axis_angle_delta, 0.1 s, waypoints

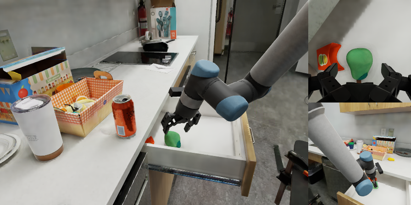R 590 -71 -87, 36 -2 -93, -56 -80 -20, 85. Camera 291 492 381, 51 -72 -47, -83 -55 -5

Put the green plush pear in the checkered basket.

position: 0.5 0.0 -0.9; rotation: -0.74 -0.44 0.51 0.2; gripper: 8.5
